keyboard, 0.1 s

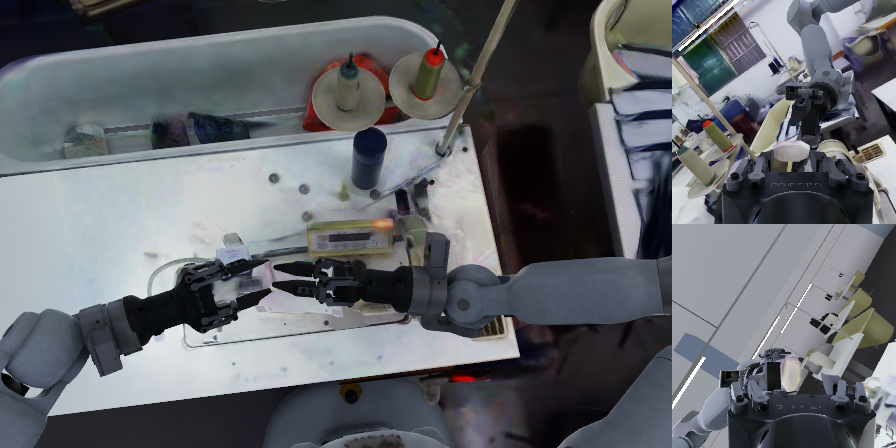R -83 778 140, -99 -14 9, -8 86 51, 69. L -101 775 137, 90 23 36, 19 54 -82, 42. Camera 1170, 0 96 27, 100 0 0

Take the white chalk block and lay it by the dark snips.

R> d11 f3 s1 l1 L> a10 r2 s3 j1 x42
